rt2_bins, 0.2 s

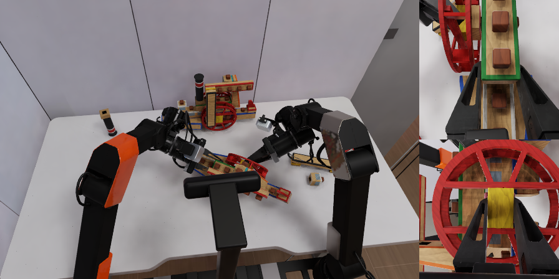R 289 -123 117, -19 89 -42, 27 -36 -89, 24. L 287 -29 114, -30 -85 -44, -75 49 -44, 31. Camera -175 45 830, 62 -7 -78, -11 -99 0

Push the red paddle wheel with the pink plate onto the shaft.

0 130 127 128 128 127 127 140 127 129 127 130 129 126 255
